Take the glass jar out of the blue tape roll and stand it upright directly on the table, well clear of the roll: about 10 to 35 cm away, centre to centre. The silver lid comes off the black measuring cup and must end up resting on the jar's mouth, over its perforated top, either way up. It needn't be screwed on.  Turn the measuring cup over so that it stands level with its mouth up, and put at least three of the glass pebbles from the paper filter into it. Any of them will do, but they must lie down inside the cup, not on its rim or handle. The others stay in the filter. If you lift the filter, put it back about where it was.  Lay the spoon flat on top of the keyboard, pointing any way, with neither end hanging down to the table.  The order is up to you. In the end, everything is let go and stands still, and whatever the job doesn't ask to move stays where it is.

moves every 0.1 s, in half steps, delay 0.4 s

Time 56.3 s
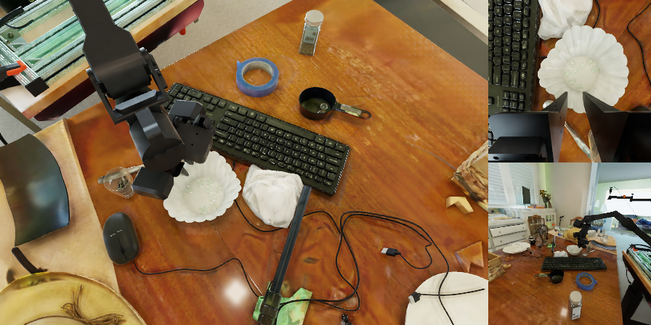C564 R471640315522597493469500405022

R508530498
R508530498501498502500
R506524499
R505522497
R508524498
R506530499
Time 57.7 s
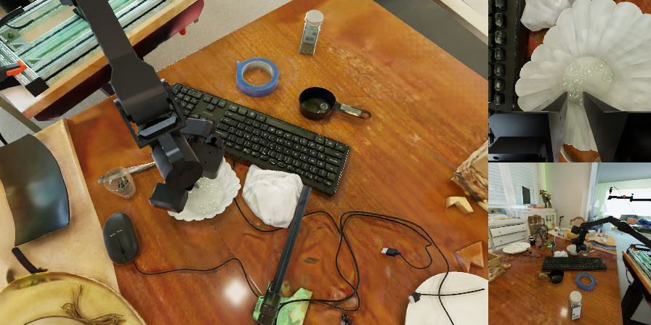C564 R474655314521598494470500404022

R498502501500500500493
R500502500500500500493
R500502500500500500495
R500500500500500500494
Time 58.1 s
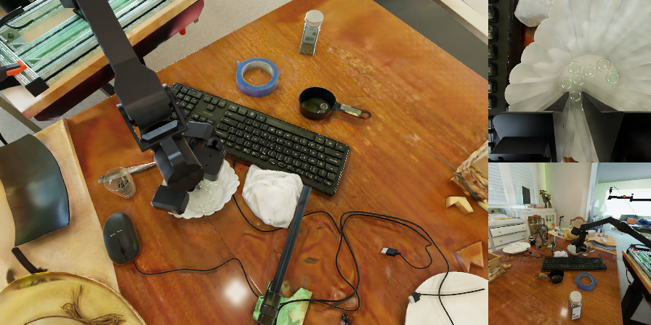C564 R474657314521598493470500404017

R498502501500500500495
R498502501500500500495
R500490500500500500506
R498478501
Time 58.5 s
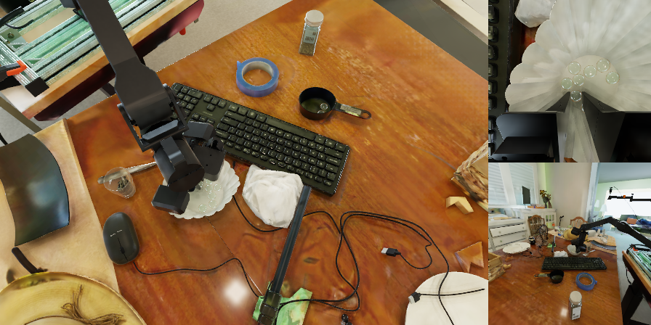C564 R474657314521597493471500404014

R500470500500506500500
R501466497499514498500
R501466497499518498500
R501466497499520498500
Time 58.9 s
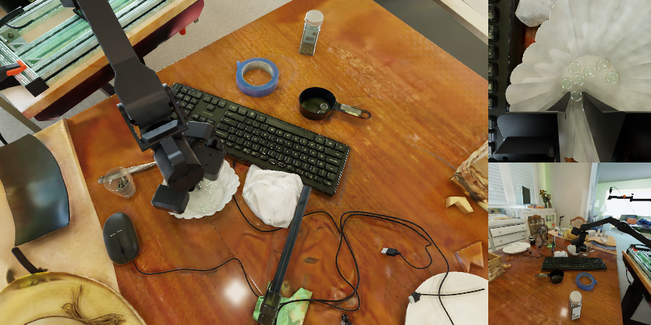C564 R474656314521598494471500404013

R502474499499514498500
R501472497499514498500
R499472498499516498500
R499466498499518498500
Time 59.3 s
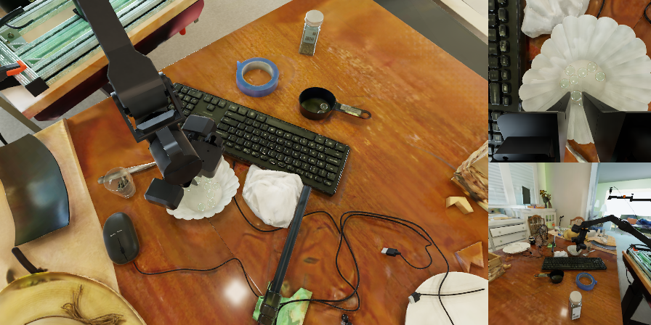C564 R474650314520598492462500408013

R502466499498518497500
R502474499499514498500
R502486499499506498500
R501494497
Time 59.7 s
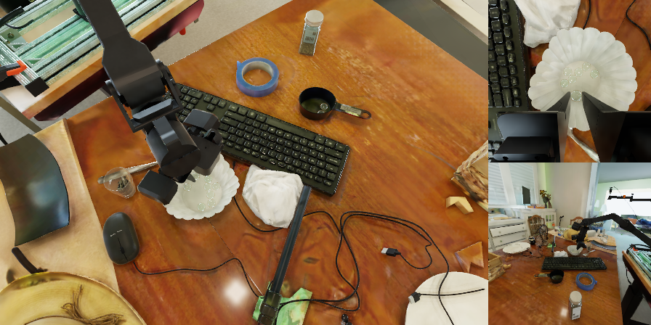C564 R474645314520597490452501412013

hold
R501496497
hold
R502496499
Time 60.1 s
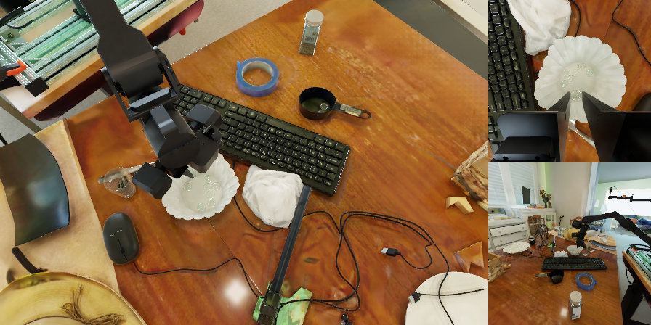C564 R474642314520597488445501416013

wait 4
R520500507
R576500529494496497500
R645504563488492491500
R699506601487490485500
R723500639486488480500
R717500665490486478500
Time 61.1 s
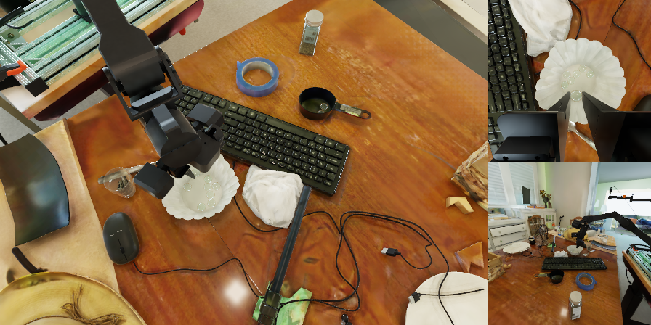C564 R477641315520597487446500416013

R688498672493486476500
R643496652497490479500
R585498599499496487500
R533500539
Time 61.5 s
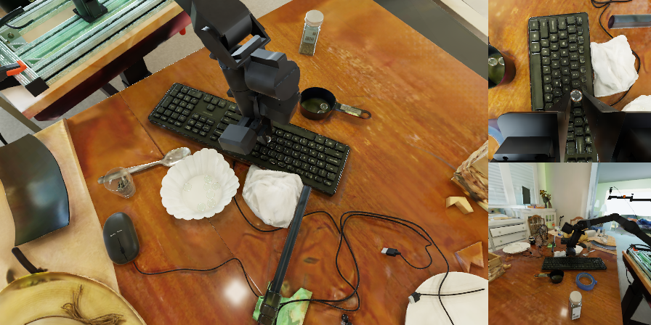C564 R516642337532593480453497412013

R505500504
R498500497
hold
hold
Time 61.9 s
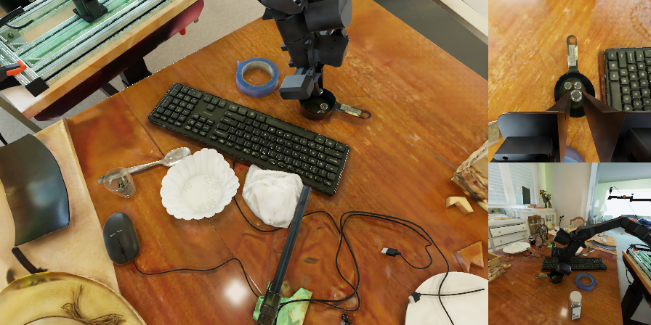C564 R541642363544588480458501409013

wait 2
R500512500
R500524500
R500534500
R500532500
R500532500
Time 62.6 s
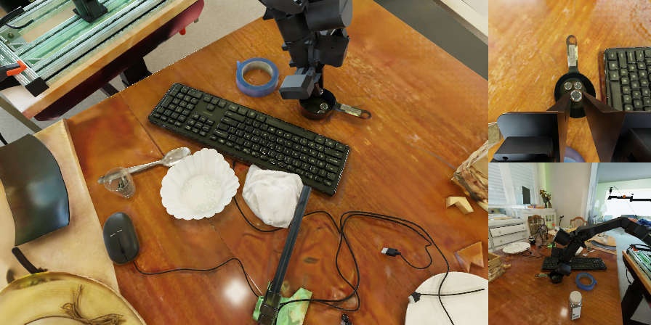C564 R541642363544588480457500409013

R500532500
R500522500
R500514500
R500510500
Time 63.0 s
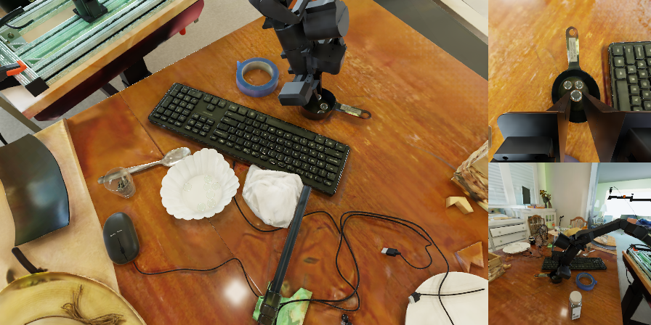C564 R541647363544588480457500409013

R500508500500500500514
R498504501500500500508
hold
R500500500500500500495
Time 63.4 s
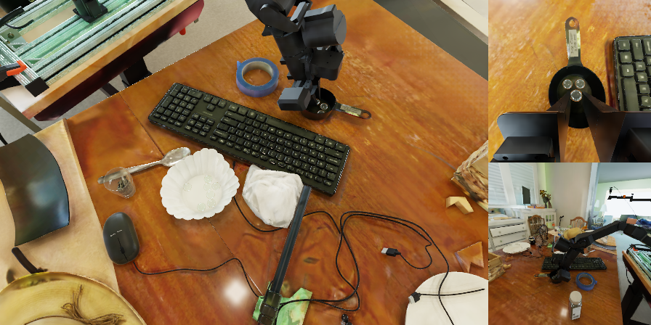C564 R541651363544588480457500409013

R500500500500500500505
hold
hold
hold
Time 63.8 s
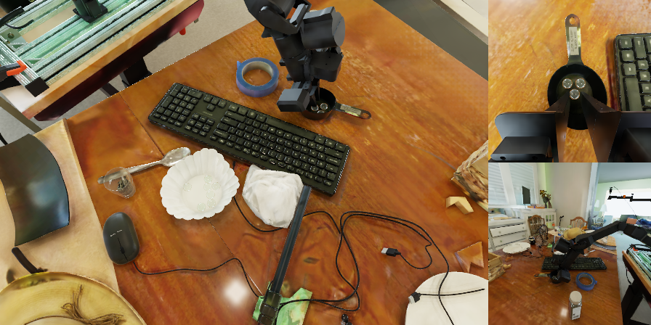C564 R541652363544588480457500409018

R500488500
R500476500
R500468500
R500468500
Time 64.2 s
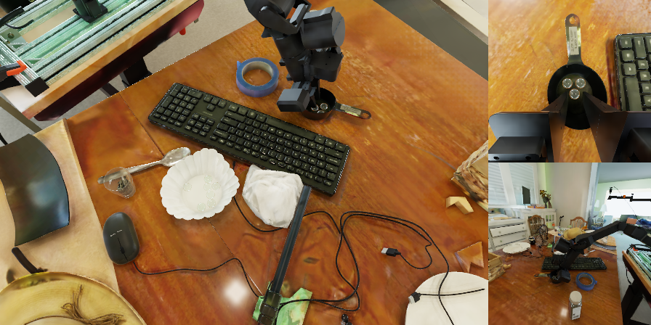C564 R541652363544588480457500409021

R500468500
R500470500
R500468500
R500470500
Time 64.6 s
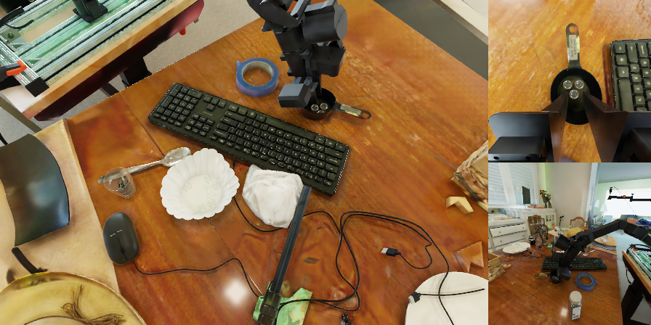C564 R541648363544588480457500409021

R500480500
R500494500
hold
hold
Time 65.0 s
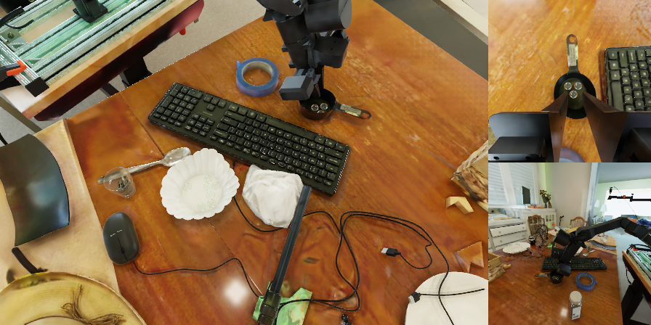C564 R541642363544588480457500409021

hold
R495500496499498503500
R484502484498496505500
R467502466496494509500
R449504451493492513500
R433504441491490517500
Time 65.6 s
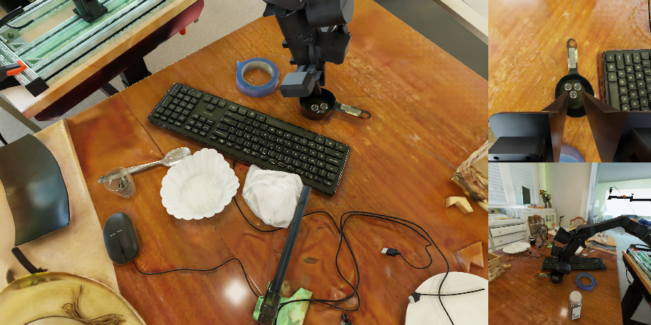C564 R541640363544588480458500409021

R416506432491486521500
R404506428494484522500
R392504426495480524500
R380504430496478525500
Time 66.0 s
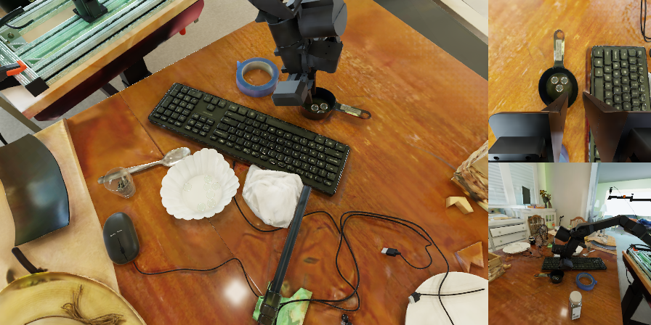C564 R534640356539590479462495408021

R373502434499478526500
R368504441501476527500
R364504450503476526500
R362500458504474523500
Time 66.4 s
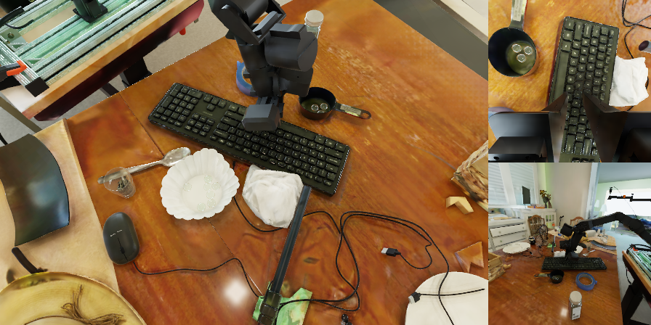C564 R514641341527594479475486404021

R366498465507474521500
R372498476511476519500
R380498487512476516500
R391498495510478513500
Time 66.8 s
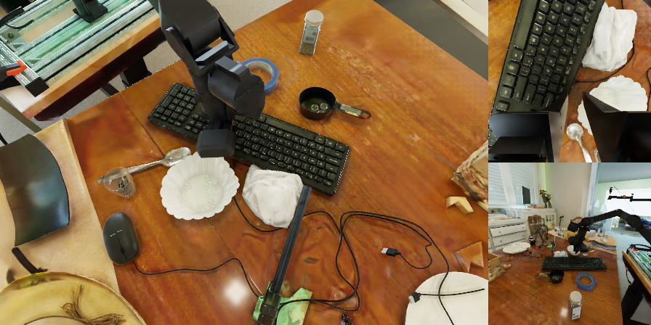C564 R487641330514598484495485401021

R403498499510482510500
R419496502509484508500
R434496505508486507500
R454496503506490503500
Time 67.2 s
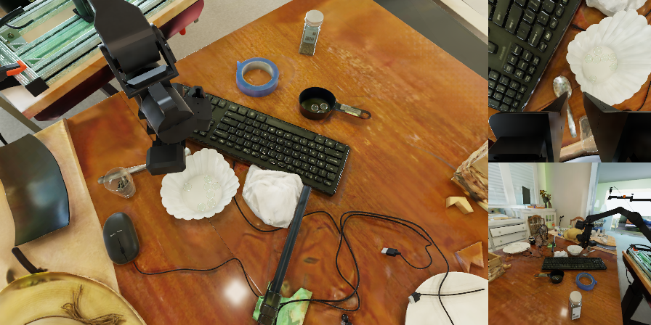C564 R462640325504600493513492401021

R471500502505494502500
R489500501
hold
hold
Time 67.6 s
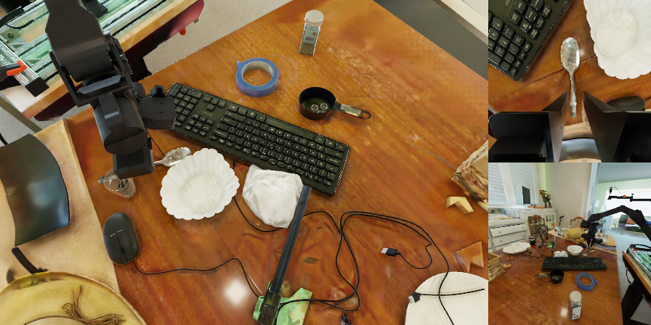C564 R447639325500600499524499403021

hold
hold
hold
R502510499498500501500
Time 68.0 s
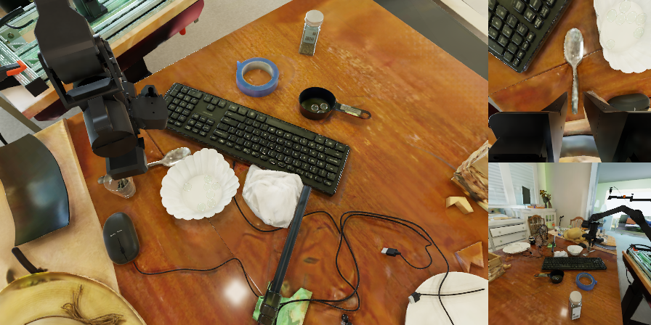C564 R445639325499600501525501403021

R503524501499498503500
R502530499498498505500
R501532497498498505500
R502524499
R503524498499498503500
R503526498500498504500
R503532498498498505500
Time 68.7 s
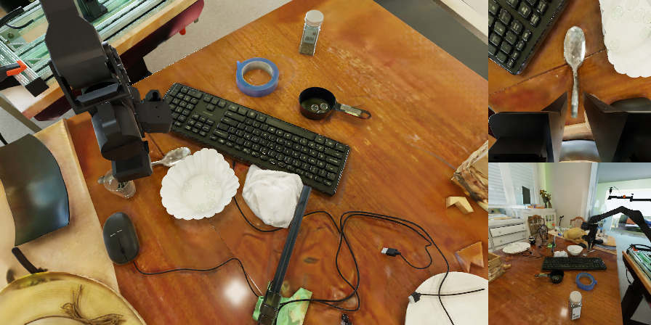C564 R445643325498600500527500404021

R503530498498498505500
R503522498
R500522500
R500526500
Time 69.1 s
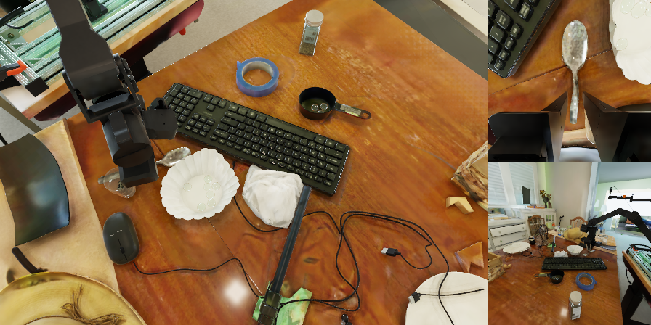C564 R446648325495600499528501404021

R498522501
R500512500
R499506498
R502504499500500500495
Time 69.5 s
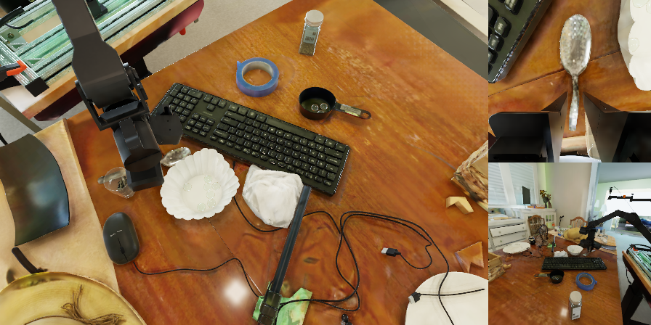C564 R446653325493600499529501404021

R500502500500500500495
R498502501500500500492
R500500500500500500493
R500500500500500500494
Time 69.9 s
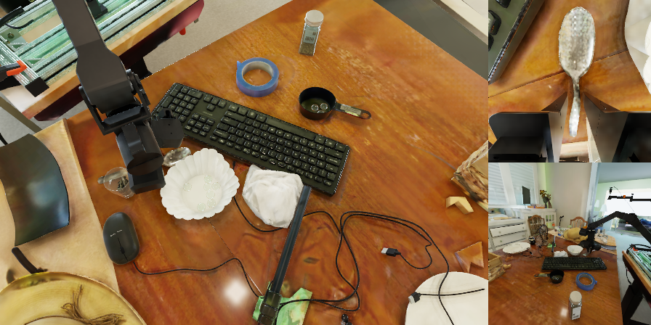C564 R446656325493600499529501404019

R500500500500500500495
R500500500500500500495
R500500500500500500495
R500488500500500500505
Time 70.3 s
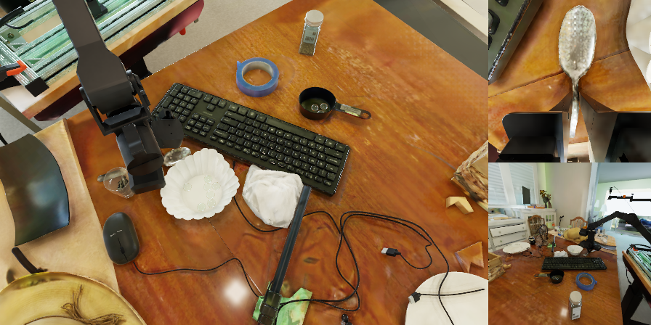C564 R446656325493600499529501404008

R500476500
R500468500
R500468500
R500470500
R500470500
